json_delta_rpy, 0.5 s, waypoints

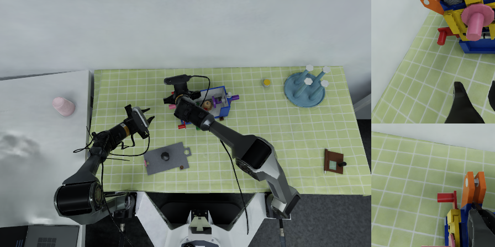R 425 66 160, 64 12 -76, 19 -98 0, 5. L 339 197 140, 64 -54 -54, -76 -43 -48, 30. Camera -4 -1 999, 33 5 -94, 0 -100 -6

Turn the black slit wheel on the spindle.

{"right": {"position": {"x": -38.9, "y": -7.0, "z": 6.8}, "rotation": {"roll": -0.3, "pitch": 0.5, "yaw": -0.1}, "grip": 0.01}, "left": {"position": {"x": -33.7, "y": -21.4, "z": -20.4}, "rotation": {"roll": 4.2, "pitch": 8.5, "yaw": 18.1}, "grip": 0.43}}
